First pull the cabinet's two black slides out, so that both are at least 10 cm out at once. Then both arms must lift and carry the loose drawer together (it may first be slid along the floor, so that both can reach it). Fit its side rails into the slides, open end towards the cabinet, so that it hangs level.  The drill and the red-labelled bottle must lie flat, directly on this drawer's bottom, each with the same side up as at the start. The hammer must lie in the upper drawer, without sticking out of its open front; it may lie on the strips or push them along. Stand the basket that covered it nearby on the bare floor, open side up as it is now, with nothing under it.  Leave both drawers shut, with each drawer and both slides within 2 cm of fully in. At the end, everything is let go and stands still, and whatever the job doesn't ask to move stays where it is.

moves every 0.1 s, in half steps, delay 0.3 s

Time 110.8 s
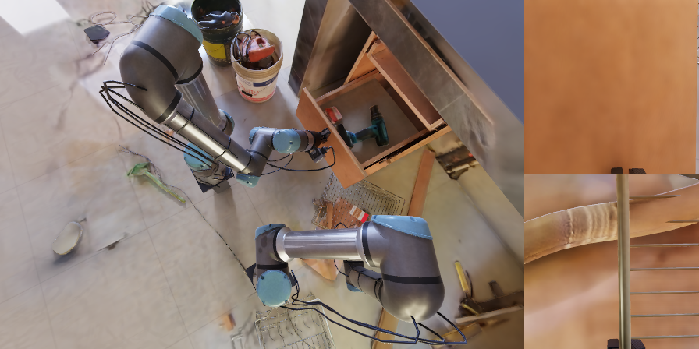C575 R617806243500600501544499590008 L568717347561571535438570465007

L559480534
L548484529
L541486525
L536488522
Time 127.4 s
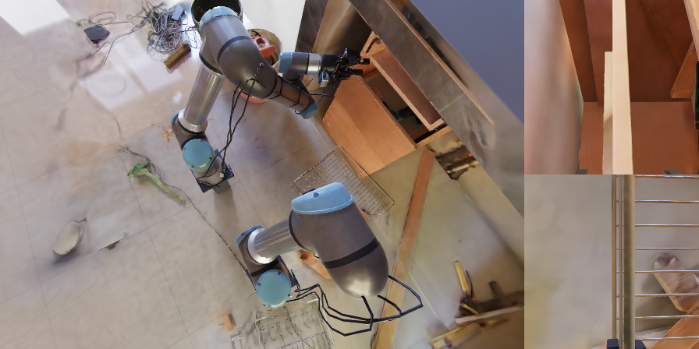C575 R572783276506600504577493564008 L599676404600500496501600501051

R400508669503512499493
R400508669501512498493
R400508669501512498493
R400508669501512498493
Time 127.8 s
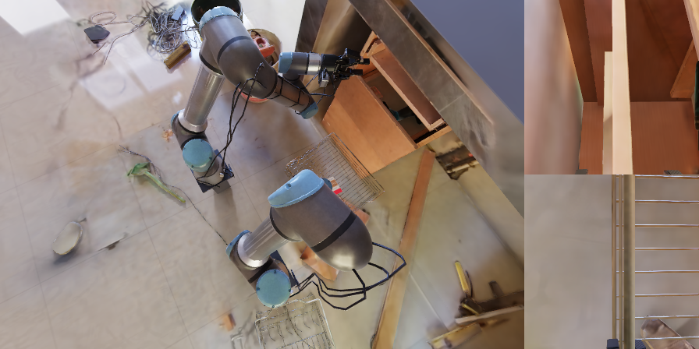C575 R560783297506600504580492559008 L599676404600500496500600501051

R400508669501512498493
R407514659501512498493
R412520648500512500493
R427530624500510500493
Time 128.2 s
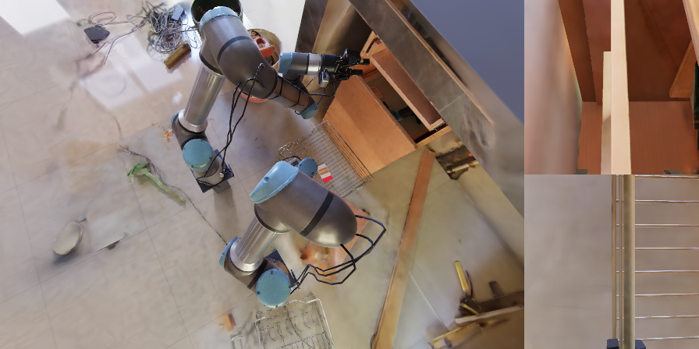C575 R549784317507600505583491555008 L599676404600500496500600501051

R439540603500508500493
R455554576
R465566556
R478582536
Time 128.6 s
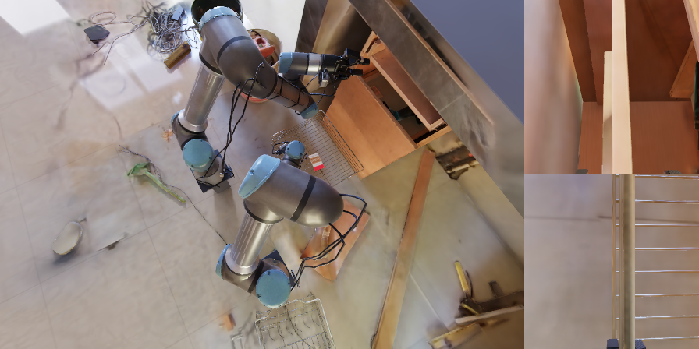C575 R538786335508600505586491551008 L599676404600500496500600501051

R487592523
R496592514
R497588508
R499574504
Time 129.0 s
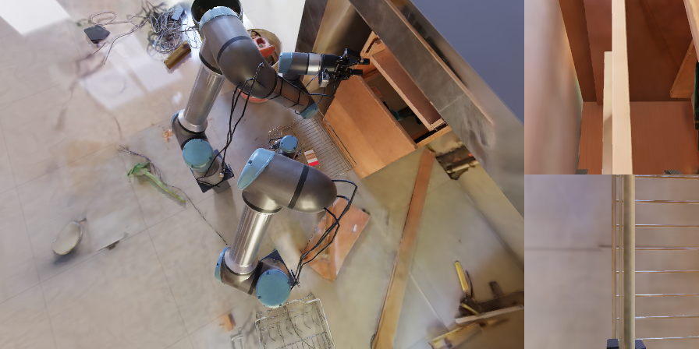C575 R534794343507600504587491549008 L599676404600500496500600501051

R501560503
R501548503
R502540501
R502536501
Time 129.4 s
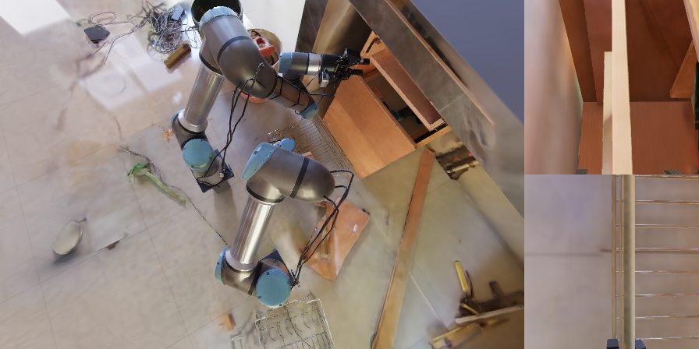C575 R533804344508600504587491549008 L599676404600500496500600501051

R502534501
R502526501
R502516501
R500510500
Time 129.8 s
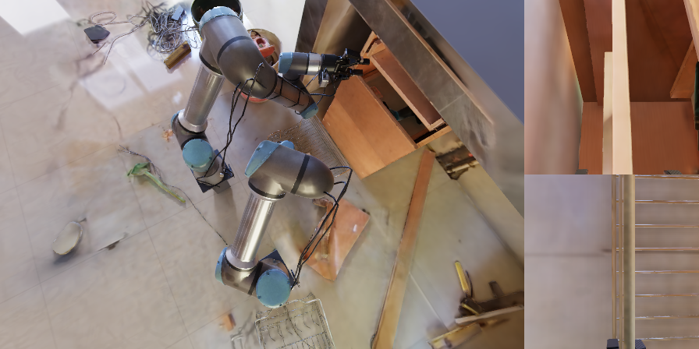C575 R533809344508600504587491549008 L599676404600500496500600501051

R500506500
hold
hold
hold
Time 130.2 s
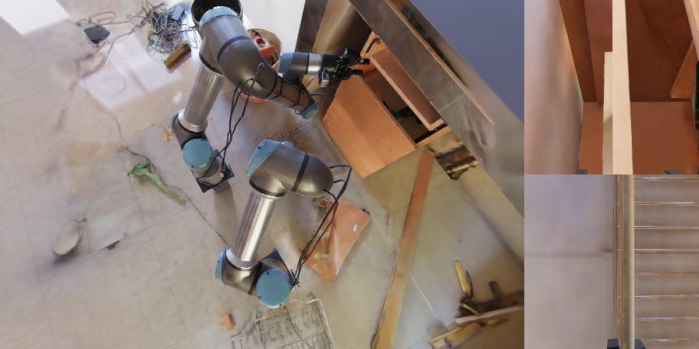C575 R533812344508600504587491549008 L599676404600500496500600501051

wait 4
R500502500 L517500499
R500506500 L533500498
R500506500500500500538 L557500497
R500504500500500500538 L575500495
R500502500500500500538 L583500495
R500500500500500500538 L583502495
